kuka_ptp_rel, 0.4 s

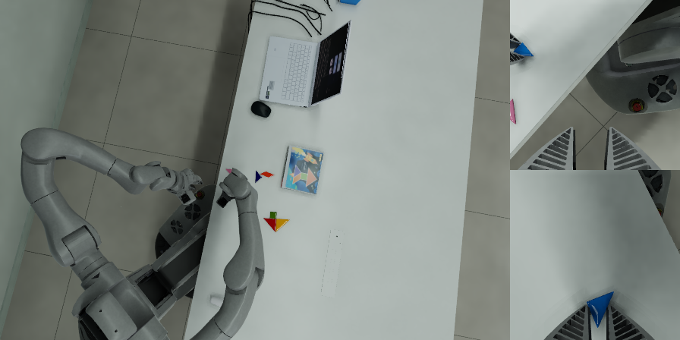R joints 24 5 -123 -58 1 38 57, 467 94 16, 0 0 -100, -18 98 0, 15. L joints -75 70 168 -148 -30 46 -30, 349 219 84, 18 -14 -97, -97 15 -20, 30. Camera 456 -37 1477, 9 10 -99, 76 -65 0

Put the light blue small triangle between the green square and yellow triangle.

R: PTP_REL {A1 4.10, A2 -5.96, A3 0.19, A4 -8.40, A5 5.02, A6 -7.74, A7 2.61}
R: GRIP(10.8)
L: GRIP(31.1)
